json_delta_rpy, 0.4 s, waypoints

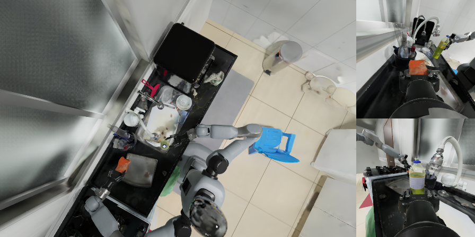R 344 -147 272, 63 73 -25, 77 -64 8, 53. L 548 174 254, -3 -87 -49, -97 -9 21, 76. Camera 310 -274 1572, 4 -7 -100, -87 -50 0

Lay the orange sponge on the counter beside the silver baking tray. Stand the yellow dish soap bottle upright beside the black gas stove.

{"right": {"position": {"x": 26.2, "y": 81.2, "z": 0.6}, "rotation": {"roll": 1.5, "pitch": 2.2, "yaw": 4.7}, "grip": 0.14}, "left": {"position": {"x": 61.0, "y": 36.6, "z": -73.5}, "rotation": {"roll": -0.3, "pitch": -8.8, "yaw": 10.8}, "grip": 0.34}}
